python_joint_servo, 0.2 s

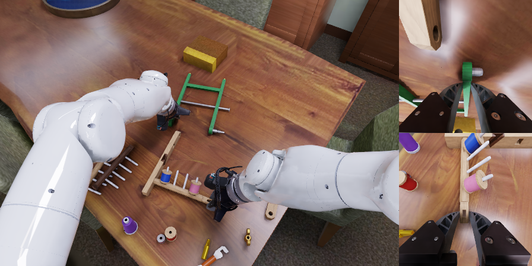R joints 18 -85 -60 -91 97 6 16, 399 72 20, 2 46 -89, 100 -7 -1, 16. L joints -2 -75 77 -41 16 -25 0, 680 294 15, 47 3 -88, -8 100 -1, 12. Camera 84 6 804, 56 18 -81, 30 -95 0
right.servo_j([0.306, -1.487, -1.041, -1.580, 1.686, 0.104, 0.272])
right.gripper.move(0.016)
left.servo_j([-0.036, -1.311, 1.349, -0.708, 0.277, -0.429, 0.000])
left.gripper.move(0.012)

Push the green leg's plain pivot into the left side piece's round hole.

right.gripper.move(0.000)
left.servo_j([-0.062, -1.322, 1.349, -0.761, 0.285, -0.405, -0.004])
left.gripper.move(0.000)
